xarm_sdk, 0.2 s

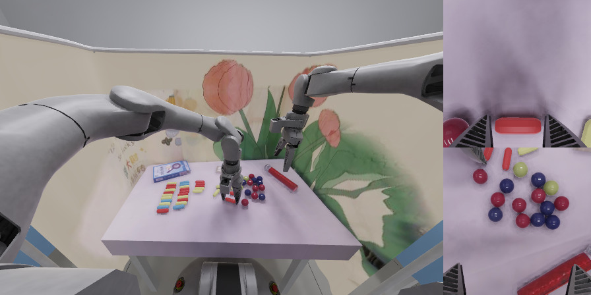R 431 -245 205, 0 8 -100, 100 0 0, 119. L 354 -10 21, 6 -2 -100, 33 95 0, 60. Base. Camera -122 25 579, 88 2 -48, 3 -100 1
right.set_servo_cartesian([430.6, -244.9, 204.9, 180.0, -4.8, 89.9])
right.set_gripper_position(844)
left.set_servo_cartesian([354.4, -9.6, 20.8, 180.0, 3.5, 161.0])
left.set_gripper_position(425)
base.move(0.0, 0.0, 0.0)

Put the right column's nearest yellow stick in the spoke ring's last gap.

right.set_servo_cartesian([430.9, -244.8, 204.9, 179.9, -4.8, 90.0])
left.set_servo_cartesian([353.4, -9.9, 20.5, 180.0, 3.4, 160.9])
left.set_gripper_position(464)
base.move(-0.2, 0.2, 0.0)
